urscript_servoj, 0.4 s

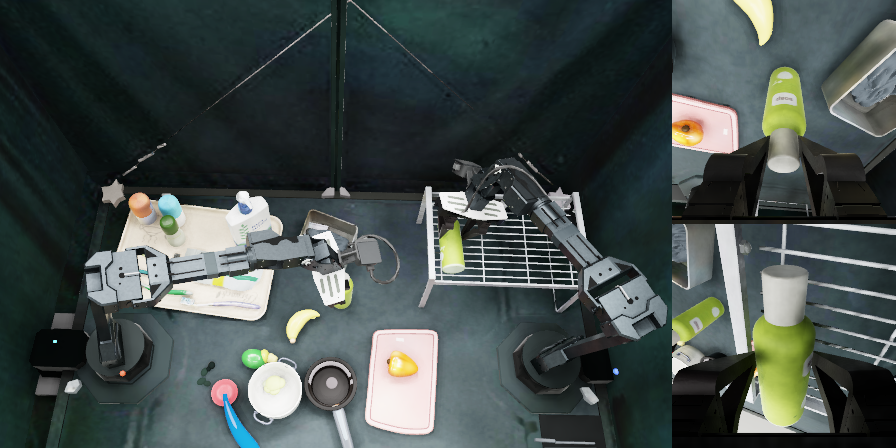R joints -64 -7 16 23 84 20, 231 -244 180, -23 33 -92, 5 -94 -35, 45. L joints 17 15 -3 -2 58 5, 139 -14 132, 8 -36 -93, 98 22 0, 26. Camera -297 3 1304, 44 0 -90, 3 -100 1
servoj([-1.1098, -0.1149, 0.2778, 0.4079, 1.4679, 0.3543]) # right
rq_move(47) # right
servoj([0.2986, 0.2558, -0.0535, -0.0339, 1.0044, 0.0879]) # left
rq_move(133) # left

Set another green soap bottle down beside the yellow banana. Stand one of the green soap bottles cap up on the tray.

servoj([-1.1050, -0.3113, 0.2776, 0.4144, 1.4397, 0.3154]) # right
rq_move(96) # right
servoj([0.3452, 0.0573, 0.0446, -0.0261, 1.0901, 0.0598]) # left
rq_move(180) # left
